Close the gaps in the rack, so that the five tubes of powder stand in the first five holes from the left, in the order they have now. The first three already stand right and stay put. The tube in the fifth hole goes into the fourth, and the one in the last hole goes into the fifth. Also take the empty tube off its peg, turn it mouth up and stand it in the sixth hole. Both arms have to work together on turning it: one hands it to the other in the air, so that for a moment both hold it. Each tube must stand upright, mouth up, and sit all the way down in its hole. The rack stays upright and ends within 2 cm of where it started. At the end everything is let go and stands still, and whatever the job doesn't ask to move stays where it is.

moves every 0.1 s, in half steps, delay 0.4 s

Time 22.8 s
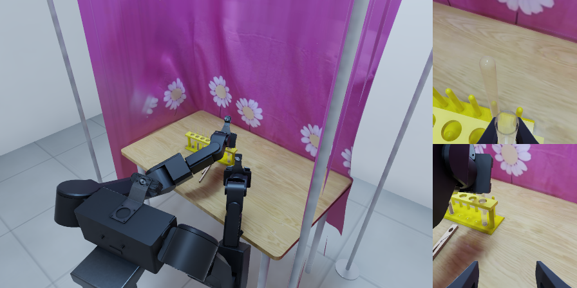C534 R523696494513521597599500487044e519751404 L516705561528550582595499468013e438704494

L501410502
L503398501
L501400502
L494424505506500499490e495444516
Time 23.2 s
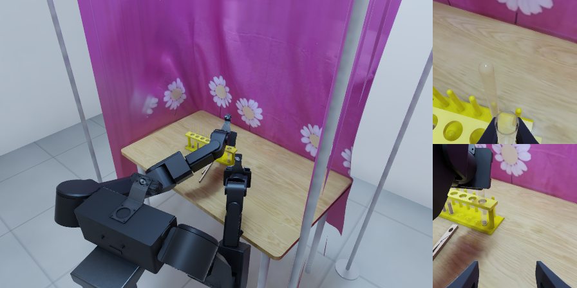C534 R523696494513521597599500487044e519751404 L516702561528552581595499468013e439701495

L488444508507498501490e488456517
L460474523508498503490
L444488531507500501490
L452496525506500499490
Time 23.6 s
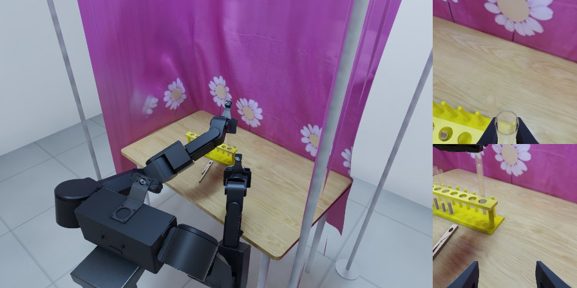C534 R523696494513521597599500487044e519751404 L517685561529551581594498467013e439691497

L459504516
L471516508502504499490
L471516510
L467516515502500499490
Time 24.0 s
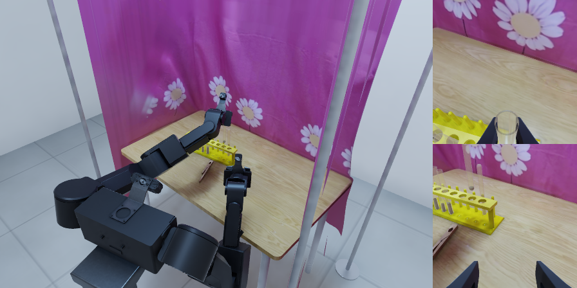C534 R523696494513521597599500487044e519751404 L509678566527548584595501469013e433686501

L477514507
L492512497
L493514499
L491514500501502497490
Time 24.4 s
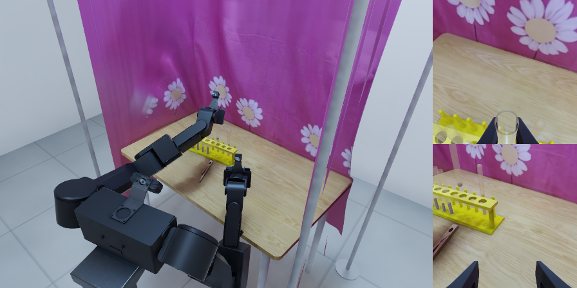C534 R522696494513521597599500487044e519751404 L502678570527546585595502469013e427688504

L487514505
L486518503
L487514502500502500490
L491514500
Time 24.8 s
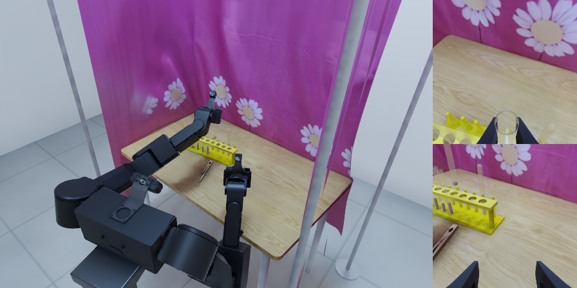C534 R522696494513521597599500487044e519751404 L499678571527544585595503469013e424689505

L495514498
L502516495
L504514494
L504514494
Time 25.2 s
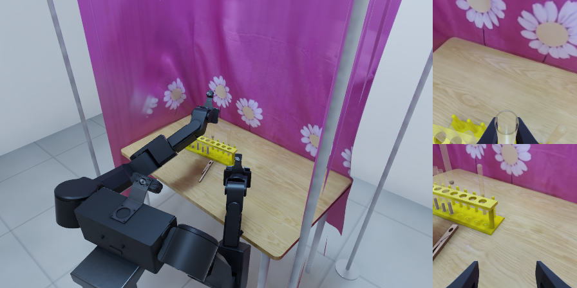C534 R522696494513521597599500487044e519751404 L496678573527543586595503469013e422690505

L504514494
L504514494
L502512495
L503506496
hold
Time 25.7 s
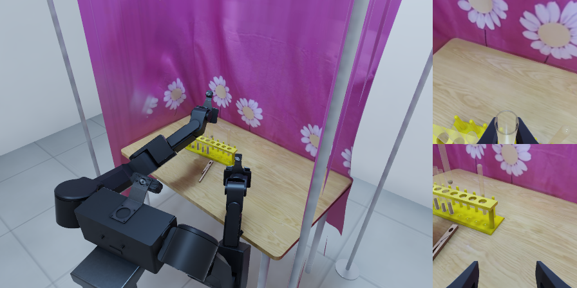C534 R522696494513521597599500487044e519751404 L496678573527543586595503469013e421690506

hold
hold
L505510497497504499490
L510520493497506499490
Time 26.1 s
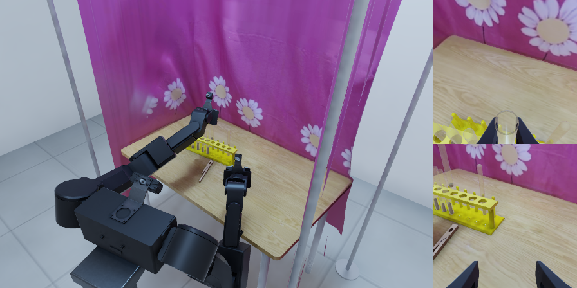C534 R522696494513521597599500487044e519751404 L496680573527544586595503468013e421692505

L504546495
L503566496
L499582498
L499582498
L499548498
L499546498
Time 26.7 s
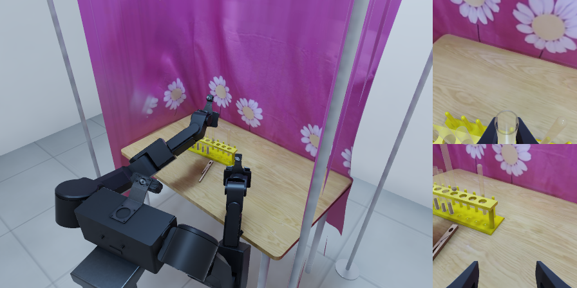C534 R522696494513521597599500487044e519751404 L497684572530544585594502466013e420695505

L501548502
Re511496495 L499562498
Re512496494 L501560497
L502534499
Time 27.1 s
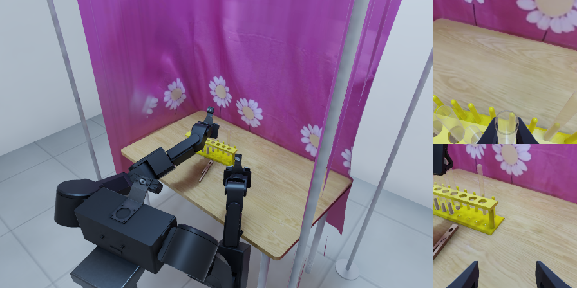C534 R522696494513521597599500487044e519751404 L497698572530545584594502465013e419704502

L500524500
L498524501495500503514
L500524500495500503511
L500522500495498503509
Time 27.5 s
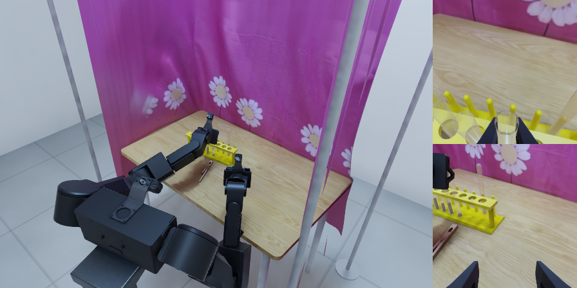C534 R523696494513522597599500486044e520751403 L497705572531543585594502465013e418708501

L500516500
L499510503
L499508503
R499498512 L494502488
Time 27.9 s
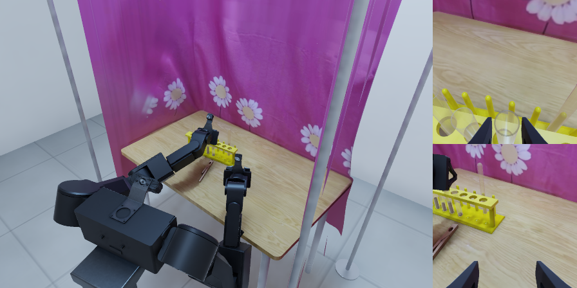C534 R522696494513522597599500487044e520751403 L497706572531544584594501465023e418709501

R497500521 L490494471
R496506549498498501500 L488474450501502497500
R493514571494498501500 L479464441502504495500
R492514560493498504500 L482468460504502495500e479522495
R489512562493498504500 L485476474502504490521e485522492
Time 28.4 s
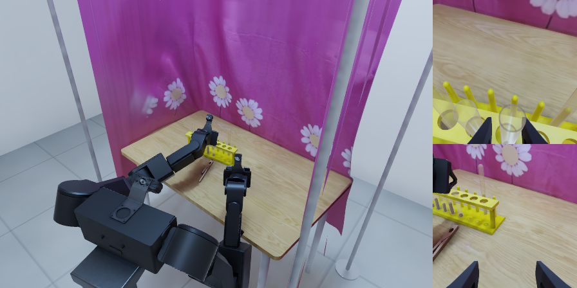C534 R522695495513521597599499487044e520750404 L496708571530547583594501466023e418709500

R490514568490498503500 L482486482494502483521
R488516582487498502500 L478484482493502481513
R491510558492498502500 L478486493496500488500
R491516558492498502500 L471486497496500488500
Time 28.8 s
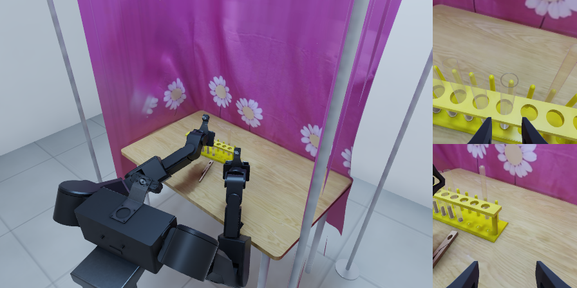C534 R522696505512523597599499488044e521747410 L493703562532546583594498465027e414712500

R490518568490498503500 L466486495493502486500
R484516584487498502500 L456480493491502482500
R487510558492498502500 L467484497495500487500
R488514556490498503500e505470536 L469480496496500488500
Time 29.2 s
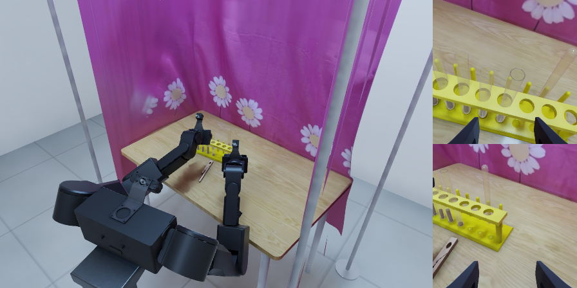C534 R521698516510528596599499489044e520743419 L489700560538546580592487464042e411716499

R489518566490498503500e507462539 L465482493493502486500
R486516583487496500500 L451476496493500481500
R491514556489498501500 L462482497496498488500
R482518558490496503500 L466484495496500488500
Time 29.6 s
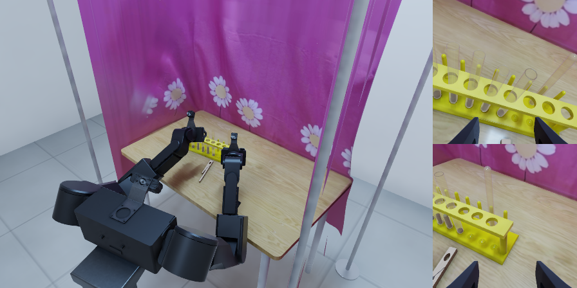C534 R520699528509533594600500490044e520737427 L483697559544546577590476464042e406718499

R482520565490496503500 L464482491493502486500
R483518581487496505500 L450478494491500482500
R482512556490496503500e503454537 L463482498496498488500
R483516556490498503500e503448537 L464480496495500487500
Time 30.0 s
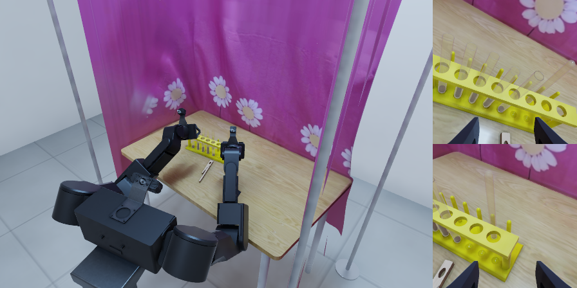C534 R519701540509538592600499491044e522730434 L476693558549545575587465464042e401720498

R488522564487498500500 L459480489491502482500
R497520569485498501500 L448474495493500481500
R489512566487498502500 L451474496494500483500e463500498
R484516557490498503500 L459480494494500483500e466500499
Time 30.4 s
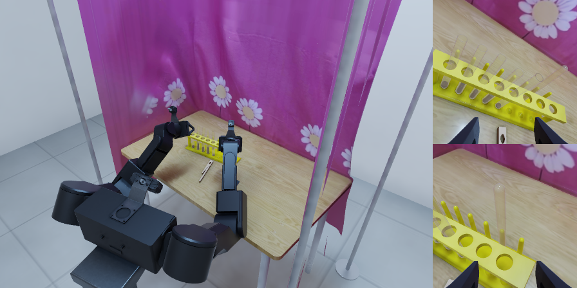C534 R517701551505542591600501494044e521723441 L470690557553543573583456466042e397721498

R487520549490498503500 L461482498495498487500
R489520532492498502500e497456521 L474488497496500488500
R489514526494498501500e497458517 L485494497495502489500
R496510522 L485496497495500489500e486502498
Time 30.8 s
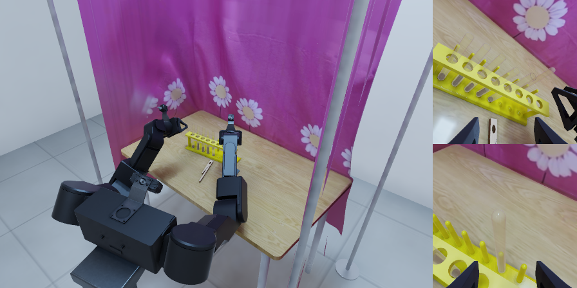C534 R517702564506547588600499494044e521710449 L462685555561541568575442468043e393722497

R498508523 L487496497495500489500e484500499
R490508521 L486494498496500493500
R481508521 L488498499495500491500
R482506514 L491500500497500495500
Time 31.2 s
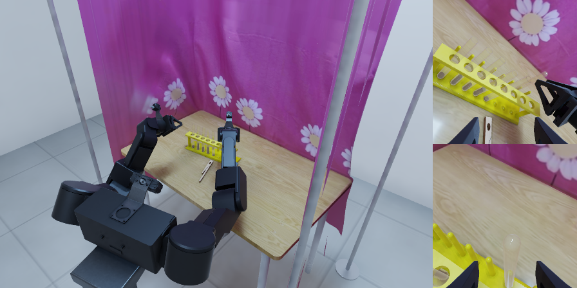C534 R515704570504549587600500496044e520702453 L457683554564538566570436469043e390723496

R487506513 L496502497495500491500
R488504515 L501500497494502488500
R485504514 L499500498495500489500e495504498
R482504509e495478507 L507504496497502495500e496498500
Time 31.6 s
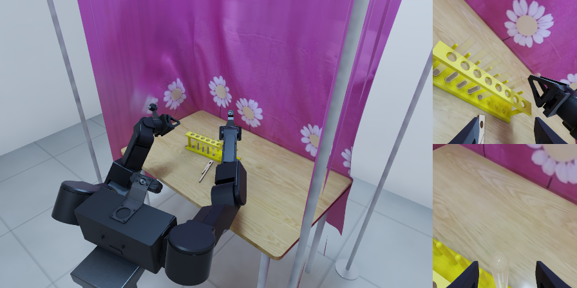C534 R518704573505549587600499494044e519697455 L455682554567536565565430471043e388723496

R482506505e497488504 L506504495
R494506501
R498504501 L502504499
R496502502 L502504499
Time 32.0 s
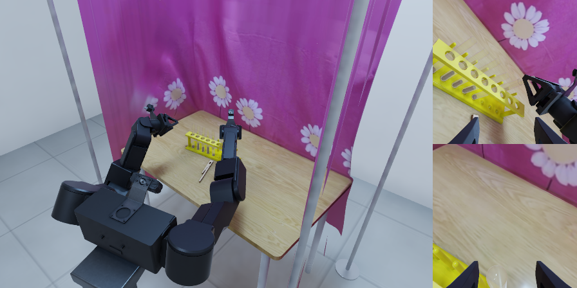C534 R518704575505550587600499494044e518693457 L453681555570533564560424474043e388724495

R496504502 L502504499
R496502502 L502504499
R496502502 L502504499
R496500500
R496500500
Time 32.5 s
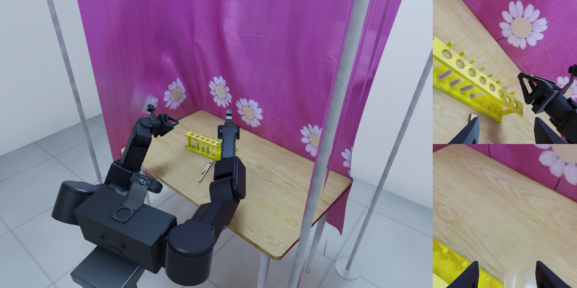C534 R515704576503550587600501496044e518691457 L454681554570532563559424473043e388724495

R494500501
R495500503
R496500502
R494500501
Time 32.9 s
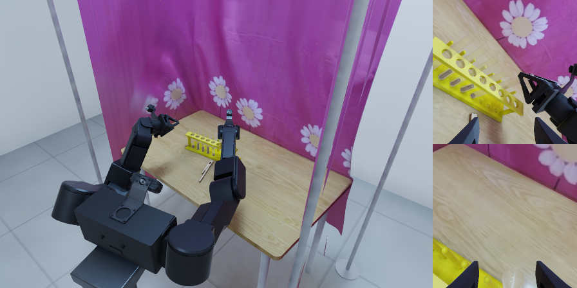C534 R515705576503550587600501496044e518691457 L455681554570533563559424473043e387724495

R494500501
R494500501
R494500501
R494500501
R496500502
R496502502
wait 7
R496498500
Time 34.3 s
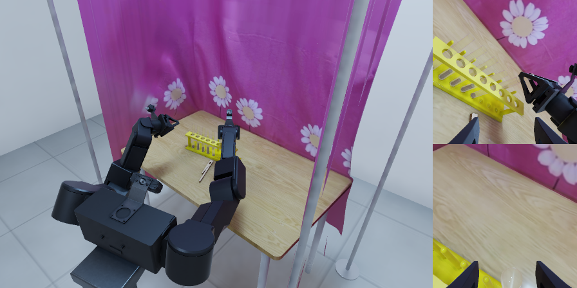C534 R516705576504550586600500496044e518691457 L455682554570533563560424473043e387724495

R496498500
R496498500
R496498500501500502464
R496498500501500502464
R496500500500500500477
R494500501
R494500501
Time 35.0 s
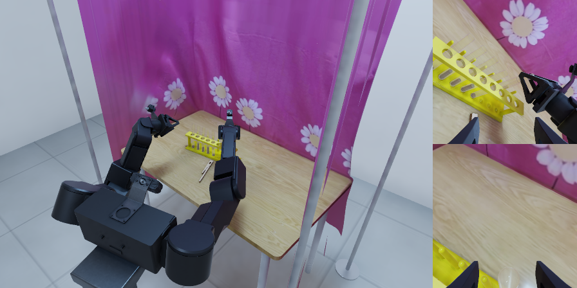C534 R516705576504550586600500495037e518691457 L455682554570533563560424473043e387724495

R492498502
R494482501502500499504
R496464502
R498436501502502499500
R501414502
R496422504
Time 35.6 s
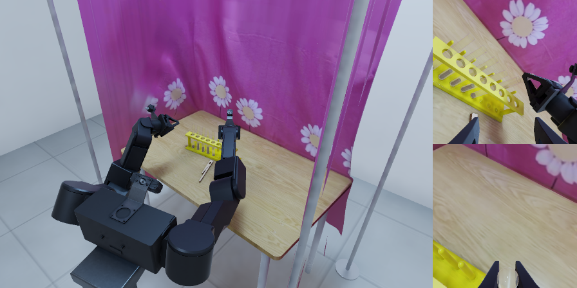C534 R516705576505550586600500495012e518691457 L455682554570533563560424473043e387724495

R495426503504500500500
R493434499
R489442501
R489444501 Le490494503
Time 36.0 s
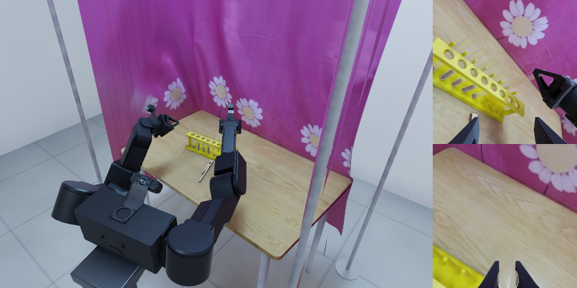C534 R518695576507551586600499493012e518686458 L455682554570533563560424473043e387724495

R488460499 Le488492504
R481480485503500510500
R472490472505502515500e521542487 L501496497
R457500455511500526500e525582478 L503496496496502493500
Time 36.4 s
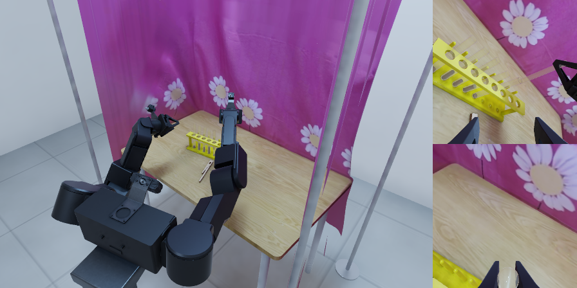C534 R518682576508550586600498492012e518680459 L455682554570533563560424473043e387724495

R467518440510506529500 L503494496494502488500
R463516436515506537500 L504494498490502476500
R451504435515502539500 L507494496486504469500
R452494437517504538500 L512500494485506465500
